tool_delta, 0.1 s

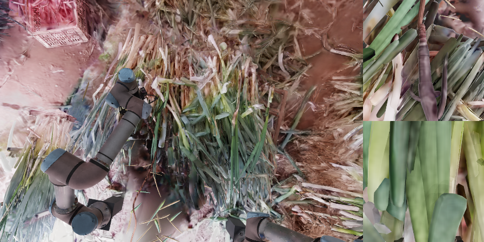R 1057 1418 -418, 32 95 4, -13 8 -99, 51. L -280 1381 354, -3 99 -16, -88 -11 -47, 87. Camera 1937, 0 99 17, 100 0 0

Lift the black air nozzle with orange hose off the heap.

R500500491500500500499 L503501513500500500499
